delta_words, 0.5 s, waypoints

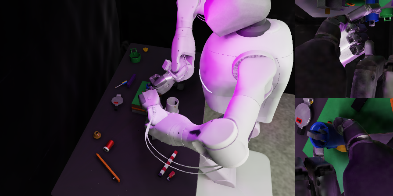R 8 870 906, -70 50 51, 57 -3 82, 30, tips -50 -74 200, -47 -113 200, -28 -77 98, -6 -78 91, 12 -85 82. L 26 814 774, 2 75 66, -59 -53 61, 43, tips -51 71 198, -49 123 198, -26 79 99, -6 81 93, 13 87 83. Camera 994, 0 72 69, 100 0 0

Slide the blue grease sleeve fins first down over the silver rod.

R right 1 down 8 tipaway 0 close 30t500500500i500500500 L right 0 tipaway 0 open 2t500500500i500499500
